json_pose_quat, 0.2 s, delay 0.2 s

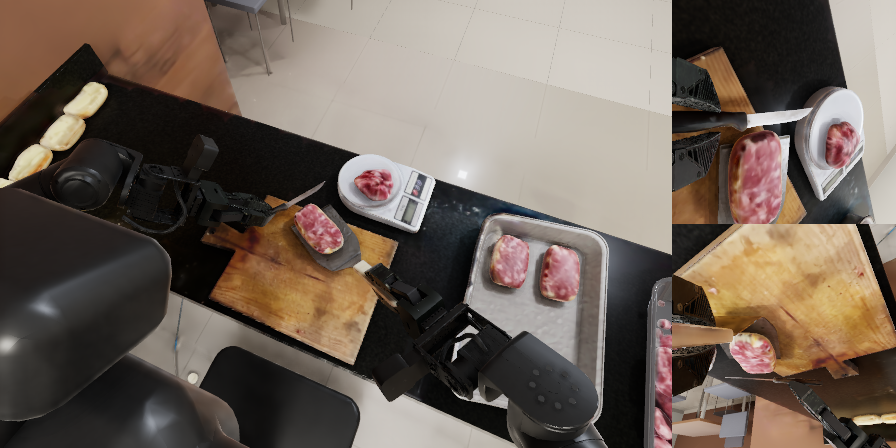R 329 -181 123, 42 72 -56, 30 47 83, 15. L 401 83 70, 48 -57 -67, -58 -78 25, 20. Camera 98 -213 775, 42 18 -89, 38 -92 -1
{"right": {"position": [0.329, -0.181, 0.123], "rotation": [0.117, 0.239, 0.850, 0.454], "gripper": 0.015}, "left": {"position": [0.401, 0.083, 0.070], "rotation": [0.232, 0.882, -0.239, 0.334], "gripper": 0.020}}

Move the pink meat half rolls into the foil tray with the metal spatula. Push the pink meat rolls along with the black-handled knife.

{"right": {"position": [0.329, -0.185, 0.133], "rotation": [0.125, 0.237, 0.843, 0.467], "gripper": 0.000}, "left": {"position": [0.400, 0.085, 0.074], "rotation": [0.233, 0.878, -0.238, 0.344], "gripper": 0.000}}
